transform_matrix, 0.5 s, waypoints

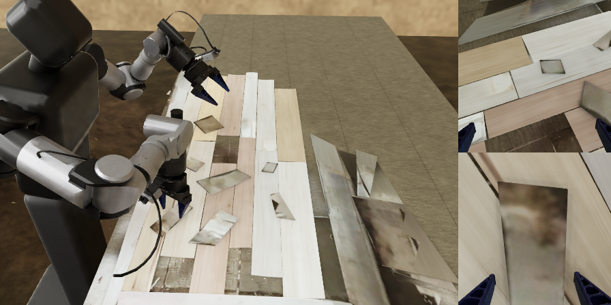R 313 -60 35, -8 -15 -99, -86 51 0, 67. L 433 311 238, 77 -23 -60, -29 -96 -2, 103. Camera 565 -887 875, -7 80 -59, 100 8 -1
right matrix: -0.500 -0.862 -0.085 0.313 -0.849 0.507 -0.147 -0.060 0.170 -0.002 -0.985 0.035; gripper: 0.067
left matrix: 0.565 -0.294 0.771 0.433 -0.187 -0.956 -0.227 0.311 0.803 -0.016 -0.595 0.238; gripper: 0.103

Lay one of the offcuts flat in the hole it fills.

right matrix: -0.500 -0.862 -0.087 0.312 -0.849 0.508 -0.150 -0.062 0.173 -0.001 -0.985 0.023; gripper: 0.065
